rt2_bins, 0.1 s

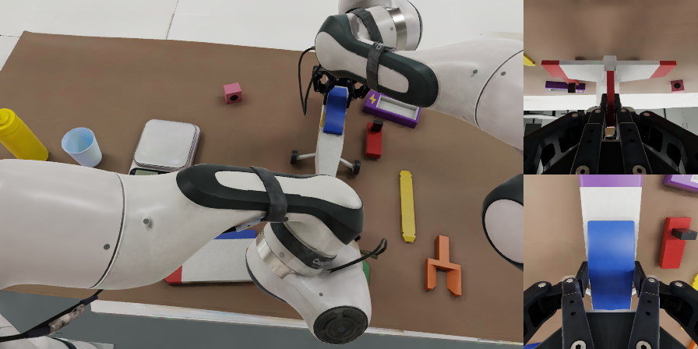R 626 -131 135, -2 0 -100, -10 -100 1, 52. L 348 -106 145, 80 -4 -60, 6 100 1, 9. Camera -4 8 856, 49 3 -87, 9 -100 2

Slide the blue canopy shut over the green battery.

0 128 128 128 128 128 128 46 128 128 128 128 128 128 255
